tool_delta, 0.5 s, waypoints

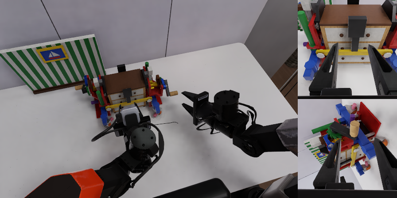R 122 562 344, -53 43 73, 11 89 -44, 45. L -65 528 296, -24 17 96, 97 -1 24, 40. Camera 663, 0 85 52, 100 0 0

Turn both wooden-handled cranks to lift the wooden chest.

R500500500500500500501 L520441475498491481505
